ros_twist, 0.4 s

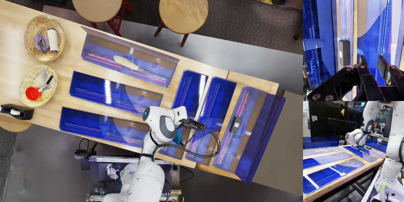R 352 -374 53, -28 -84 -46, 15 44 -89, 25. Camera 650 -110 1101, -16 0 -99, 0 -100 0

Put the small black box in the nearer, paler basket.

twist: {linear: {x: -0.007, y: -0.133, z: 0.036}, angular: {x: 0.67, y: -0.21, z: 0.01}}
gripper: {position: 0.040}
